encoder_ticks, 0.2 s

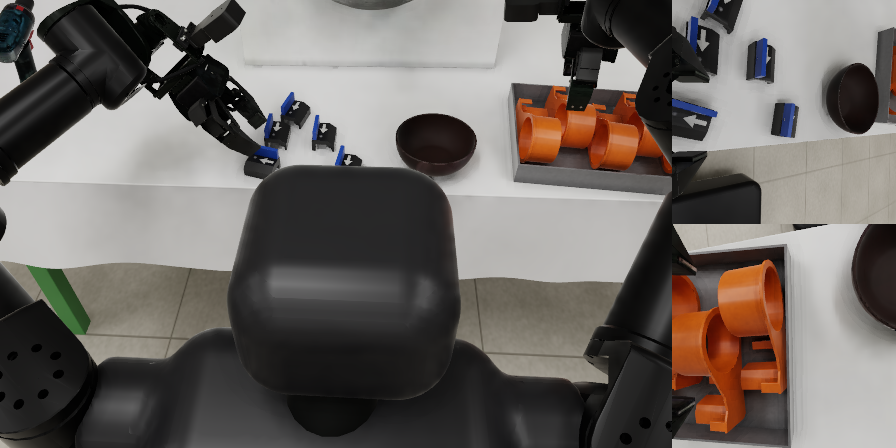R joints -121 -27 137 -50 -39 17 85, 606 -352 105, 1 -2 -100, 99 -15 2, 93. L joints -92 50 -83 -84 46 31 -71, 535 155 72, -1 -68 -73, -100 0 2, 60. Camera -216 -22 685, 68 5 -74, 5 -100 -2
675,1736,3611,1474,1601,2246,3013,93,1002,2619,1102,1090,2573,2403,1239,60

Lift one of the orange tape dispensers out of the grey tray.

677,1740,3617,1477,1611,2241,3012,93,983,2635,1128,992,2647,2558,1366,60
